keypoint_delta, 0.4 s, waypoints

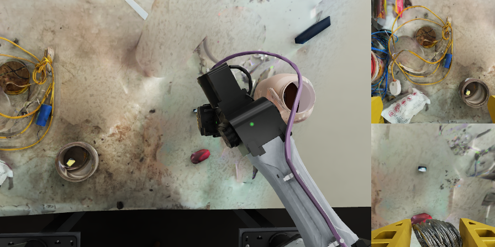R 127 722 30, -5 100 9, 99 4 15, 39. L -342 552 -16, 2 88 48, 100 -1 -3, 93. Camera 860, 8 100 2, 100 -8 0

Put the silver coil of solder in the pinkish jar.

R589417529541500525463498503 L500500500
